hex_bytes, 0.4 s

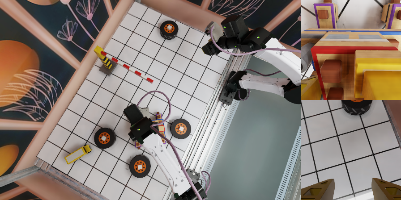R 283 742 418, -41 83 39, 69 0 73, 45. L -25 784 1, 0 100 -1, 99 0 13, 63. Camera 924, 0 98 18, 100 0 0

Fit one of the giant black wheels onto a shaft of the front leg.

88257A82C90771C1A0910800800800800800800747
